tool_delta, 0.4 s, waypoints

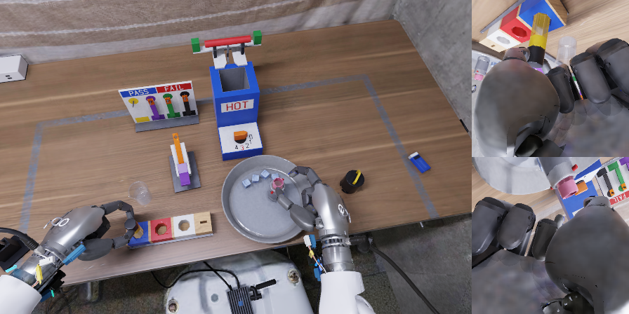R 113 648 263, -70 36 61, -65 1 -76, 39, tips -14 -143 237, -10 -187 235, 4 -143 136, 26 -145 127, 36 -153 115. L -237 670 171, 52 85 12, -24 1 97, 22, tips -46 155 222, -46 185 224, -16 144 127, 5 147 123, 21 152 116. Camera 763, 0 89 46, 100 0 0

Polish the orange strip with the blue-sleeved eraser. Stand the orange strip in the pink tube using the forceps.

R494473473502504502503t500499500i500501500 L503498500501500499520t499498501i500501500r500500500
